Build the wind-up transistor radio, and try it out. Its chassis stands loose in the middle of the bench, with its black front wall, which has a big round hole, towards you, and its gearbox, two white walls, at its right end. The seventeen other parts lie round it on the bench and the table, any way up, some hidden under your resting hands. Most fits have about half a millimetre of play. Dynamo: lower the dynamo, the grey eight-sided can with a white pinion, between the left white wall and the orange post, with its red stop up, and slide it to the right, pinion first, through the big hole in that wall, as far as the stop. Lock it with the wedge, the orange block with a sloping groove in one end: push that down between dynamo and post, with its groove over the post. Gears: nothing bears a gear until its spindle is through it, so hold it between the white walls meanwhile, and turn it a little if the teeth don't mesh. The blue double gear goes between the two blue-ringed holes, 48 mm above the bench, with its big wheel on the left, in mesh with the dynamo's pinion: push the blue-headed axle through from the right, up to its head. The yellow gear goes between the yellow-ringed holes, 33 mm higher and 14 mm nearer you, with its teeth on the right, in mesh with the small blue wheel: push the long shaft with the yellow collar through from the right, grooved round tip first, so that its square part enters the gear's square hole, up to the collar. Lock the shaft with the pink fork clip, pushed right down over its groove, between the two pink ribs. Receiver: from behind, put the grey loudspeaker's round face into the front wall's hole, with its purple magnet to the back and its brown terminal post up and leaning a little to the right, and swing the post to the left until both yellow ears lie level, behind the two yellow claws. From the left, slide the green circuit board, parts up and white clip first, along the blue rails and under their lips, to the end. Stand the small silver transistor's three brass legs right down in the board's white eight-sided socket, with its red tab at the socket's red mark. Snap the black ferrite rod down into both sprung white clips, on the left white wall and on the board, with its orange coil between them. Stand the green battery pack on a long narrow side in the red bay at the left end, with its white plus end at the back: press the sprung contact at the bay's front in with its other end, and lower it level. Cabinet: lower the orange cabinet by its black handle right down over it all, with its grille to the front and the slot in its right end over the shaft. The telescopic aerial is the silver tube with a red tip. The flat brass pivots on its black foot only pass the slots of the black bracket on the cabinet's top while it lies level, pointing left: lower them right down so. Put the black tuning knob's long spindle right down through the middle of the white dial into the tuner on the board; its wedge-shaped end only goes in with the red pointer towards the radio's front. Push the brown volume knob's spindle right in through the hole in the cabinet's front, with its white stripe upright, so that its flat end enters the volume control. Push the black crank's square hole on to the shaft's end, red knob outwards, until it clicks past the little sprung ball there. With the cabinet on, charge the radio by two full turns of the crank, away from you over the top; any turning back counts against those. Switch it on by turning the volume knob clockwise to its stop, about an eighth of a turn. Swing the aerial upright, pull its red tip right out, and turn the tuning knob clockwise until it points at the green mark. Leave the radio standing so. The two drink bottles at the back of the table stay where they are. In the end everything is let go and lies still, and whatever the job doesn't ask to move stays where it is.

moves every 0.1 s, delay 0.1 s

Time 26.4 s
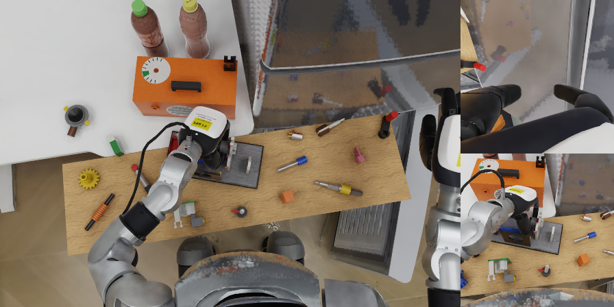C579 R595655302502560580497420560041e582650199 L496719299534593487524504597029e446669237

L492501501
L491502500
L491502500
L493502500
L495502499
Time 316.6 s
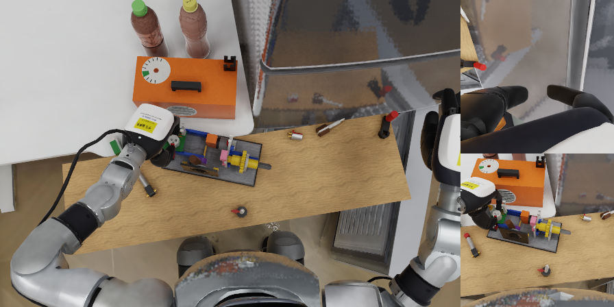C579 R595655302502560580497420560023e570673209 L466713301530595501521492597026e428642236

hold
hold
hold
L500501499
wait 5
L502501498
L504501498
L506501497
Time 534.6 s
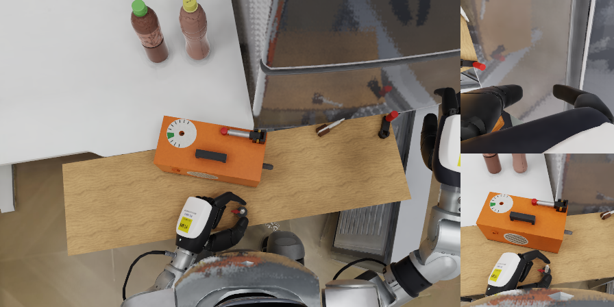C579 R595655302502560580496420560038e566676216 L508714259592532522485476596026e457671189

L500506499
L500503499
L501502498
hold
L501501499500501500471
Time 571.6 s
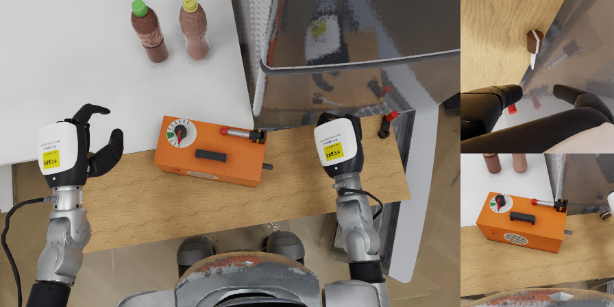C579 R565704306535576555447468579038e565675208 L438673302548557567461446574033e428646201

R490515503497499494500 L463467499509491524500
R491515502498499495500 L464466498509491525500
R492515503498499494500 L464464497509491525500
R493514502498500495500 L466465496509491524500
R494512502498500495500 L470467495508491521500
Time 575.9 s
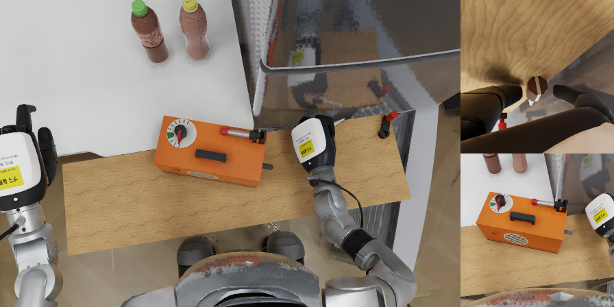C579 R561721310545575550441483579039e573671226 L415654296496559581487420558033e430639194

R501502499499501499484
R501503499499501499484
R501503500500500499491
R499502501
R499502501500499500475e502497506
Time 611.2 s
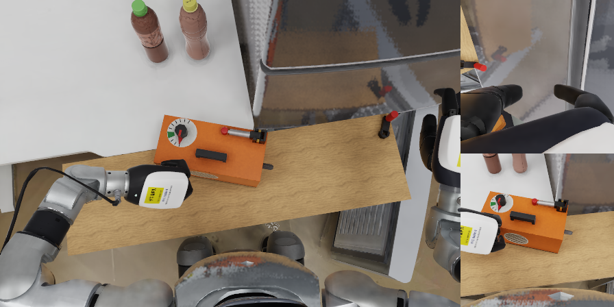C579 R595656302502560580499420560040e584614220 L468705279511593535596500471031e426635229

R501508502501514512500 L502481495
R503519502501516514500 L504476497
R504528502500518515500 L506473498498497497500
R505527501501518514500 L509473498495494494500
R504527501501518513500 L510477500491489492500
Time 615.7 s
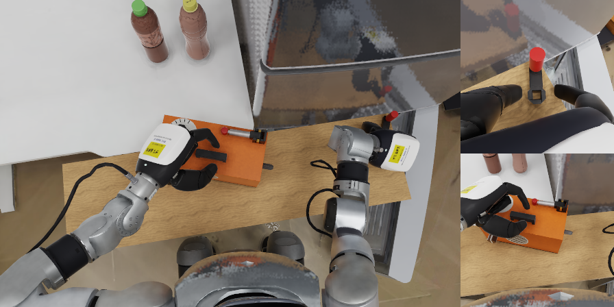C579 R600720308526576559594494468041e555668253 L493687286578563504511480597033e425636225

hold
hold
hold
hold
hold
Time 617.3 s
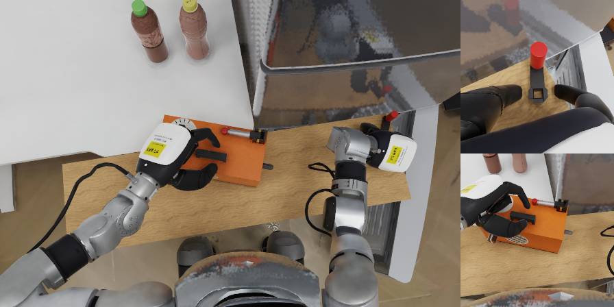C579 R600722308526576560594494467041e555668253 L493687287577563505511479597033e425636225

hold
R500500500
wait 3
R500501499500500500481
R501501499500500499481
R501502499500500499490
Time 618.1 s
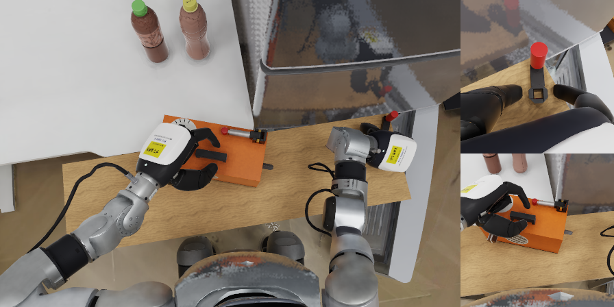C579 R600723308526576560594494468028e555668253 L493687287577563505511479597033e425636225

hold
R501501499500500500474
R501501499500500500474
R501500499500500500482
R501500499500500500482
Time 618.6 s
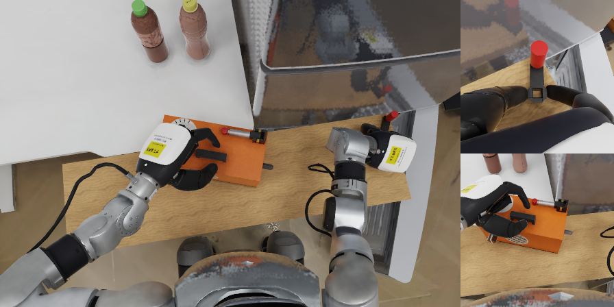C579 R600723308526576560594493468022e555668253 L493687287577563505511479597033e425636225

R501500499500500500482
hold
hold
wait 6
R500498499
R500496500
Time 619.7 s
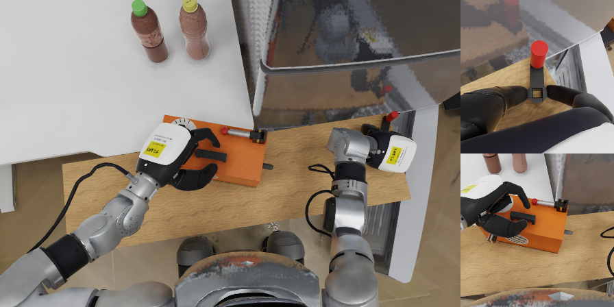C579 R600723308525576560594494468022e555668253 L493687287577563505511479597033e425636225

R500493500
R500491501
R500482502
R500476502
R499474500500498500490
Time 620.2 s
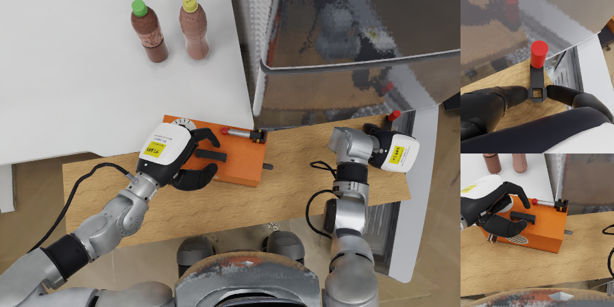C579 R600718308526576559595493468022e556669252 L493687287577563505511479597033e425636225

R498477498500495500490
R497483497500491500490
R496486497501488500490
R495491498502485500490
R492495499502482501490
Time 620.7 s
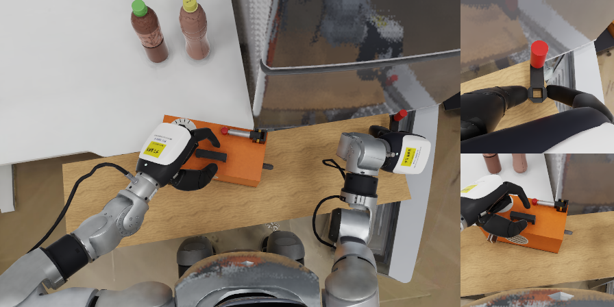C579 R601712304519577561598491480022e560671245 L493687287577563505511479597033e425636225

R491497498502480502490
R489497498502479502490
R489498497502478502490
R488498497503477503490
R489498497503477503490
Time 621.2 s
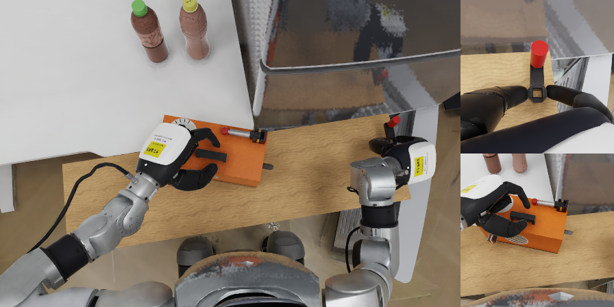C579 R599713299500579562599491512022e572670231 L493687287577563505511479597033e425636225

R489497497504477503490
R491496498504477503490
R493493498505478503490
R496491500506478501490
R498490501506479501490
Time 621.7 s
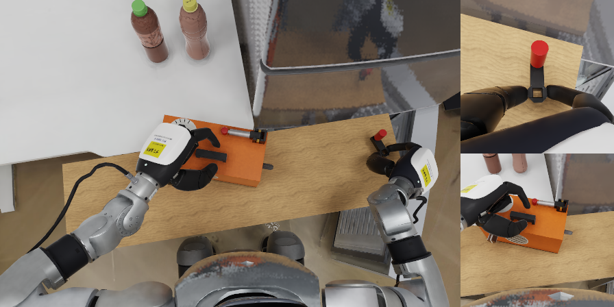C579 R595716292475580555589496546022e582660217 L493687287577563505511479597033e425636225

R500493503506480500490
R503496503506484500490
R505497504506488499490
R508497505505494498490
R510498506504498498490
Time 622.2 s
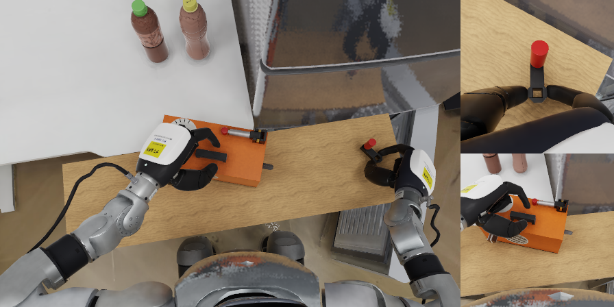C579 R592719290460578549574497567022e585654211 L493687287577563505511479597034e425636225

R511499505503501498490
R511500504503502499490
R511500504503503499490
R511498504503503499490
R511495505503503499490
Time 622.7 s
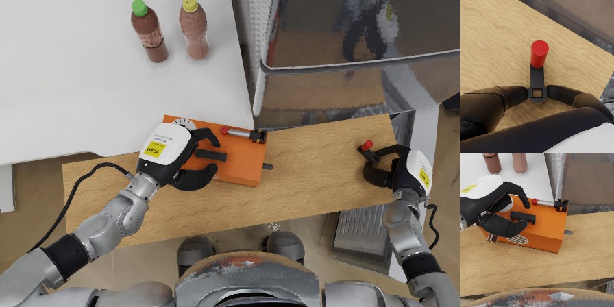C579 R592722290459578548573496568022e584656212 L493687287577563505511479597034e425636225

R512493505504503499490
R511492505504503499490
R511491505504503499490
R511491504503503499490
R511491504503503499490
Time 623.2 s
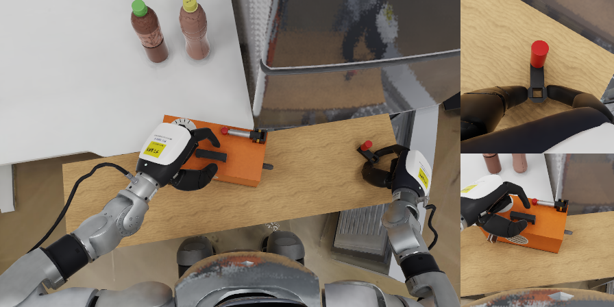C579 R592723291459577549573496568022e584656212 L493687287577563505511479597034e425636225

R510492504503502499490
R507494503
R504497501
hold
hold
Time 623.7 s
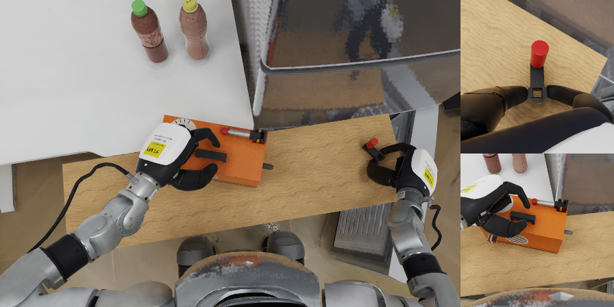C579 R595720292461576551575493566022e584656212 L493687287577563505511479597034e425636225

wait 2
R500503500501502500490
R500506500502503499490
R500507500502503499490
R500506499
R499505500
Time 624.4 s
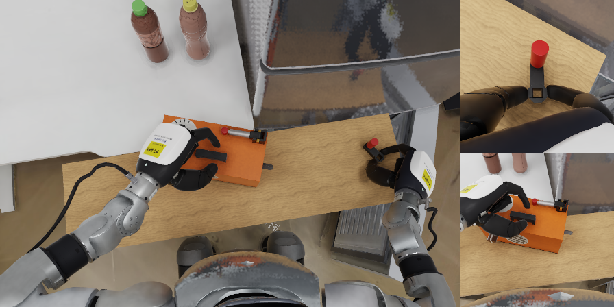C579 R595722291463575554577492564022e583658212 L493687287577563505511479597034e425636225

R499504501
R499505501
R499504500
R498503500
R497503499
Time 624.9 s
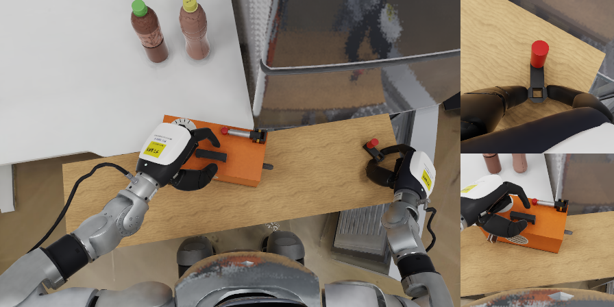C579 R596723292463575555577491564022e583659212 L493687287577563505511479597034e425636225

R500500500
hold
hold
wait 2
R500500500500500500529
R499499500500500500529
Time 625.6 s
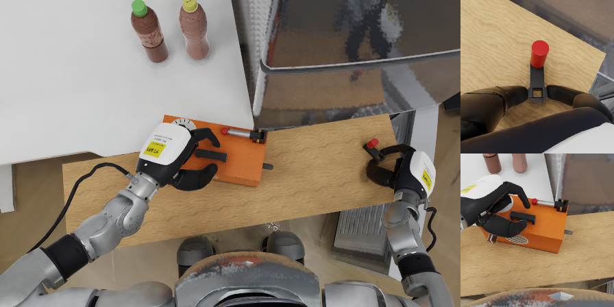C579 R596723292463575554576491564023e583659212 L493687287577563505511479597034e425636225

R500499500501500500519
R498501499500500501507
R498501499500500501505
R499501499500500501505
R499501499
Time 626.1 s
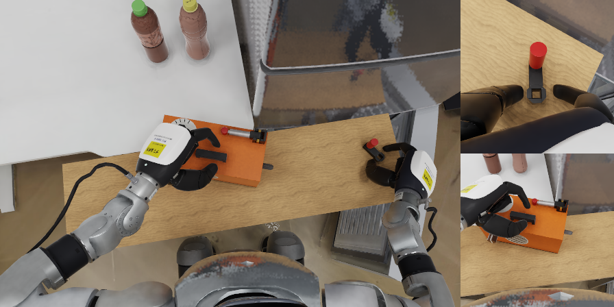C579 R596722292463575555577491564038e583658212 L493687287577563505511479597034e425636225

R499501499
hold
hold
R500498499
R499495499
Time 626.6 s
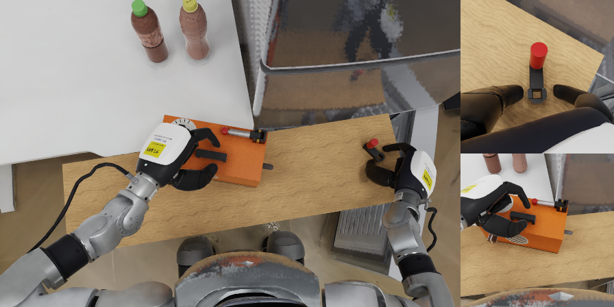C579 R596722292463575555577491564038e583658212 L493687287577563505511479597034e425636225

R500494500494500495500
R503494502488500489500
R504495502484500484500
R504498498483500484500
R506499495482499483500
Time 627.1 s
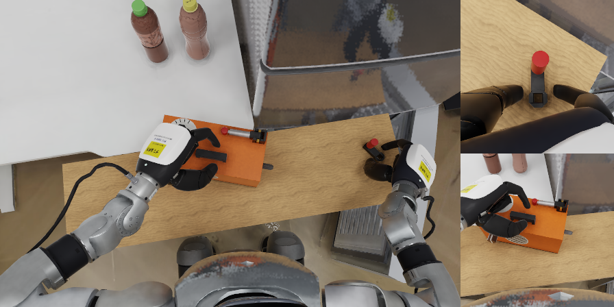C579 R594721293472586542575493566038e584656218 L493687287577563505511479597034e425636225

R508499495482499482500
R508499495481499481500
R509498495481499481500
R509499494487500486500
R509501493493500491500
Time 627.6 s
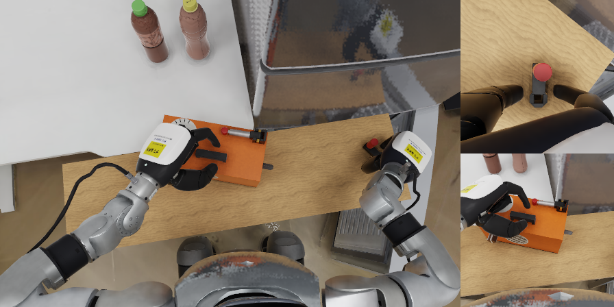C579 R593720293489597520571494570038e584656229 L493687287577563505511479597034e425636225

R509499496499500495500
R508495502501500496500
R507494505502499496500
R507492507502499496500
R506494505502499497500
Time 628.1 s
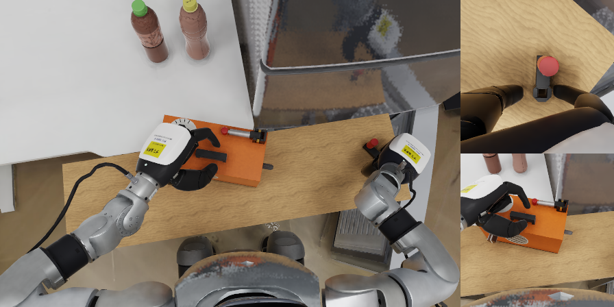C579 R595721291492598517571493570038e584656231 L493687287577563505511479597034e425636225

R504496503
R503497502
R502498501
hold
hold
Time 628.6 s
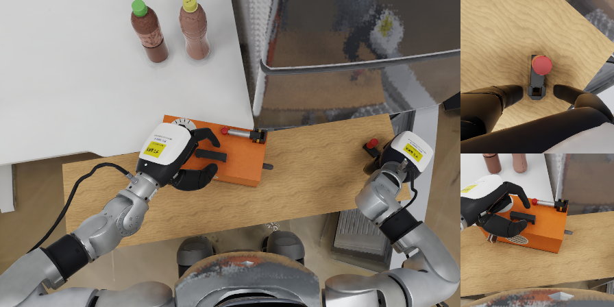C579 R596720292494598518571492570039e584656231 L493687287577563505511479597034e425636225

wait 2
R500503500
R500506499
R500507499
R499506499
R498504499
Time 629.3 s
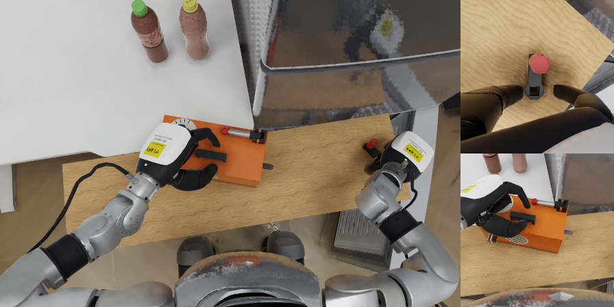C579 R597721292494598519571491570039e583656231 L493687287577563505511479597034e425636225

R497504499
R497503499
R497503499
R498502499
hold
